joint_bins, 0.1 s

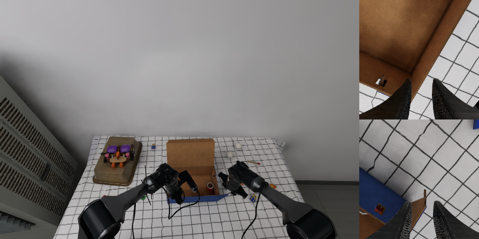R joints 28 87 -55 -7 61 78, 245 -193 116, 5 -7 -100, -73 -69 1, 22. L joints -42 92 -63 -6 59 19, 220 71 125, 2 -10 -99, -85 -52 3, 21. Camera -67 48 936, 69 1 -73, 1 -100 0

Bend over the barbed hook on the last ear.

128 128 128 128 128 128 56 127 128 127 127 128 141 56
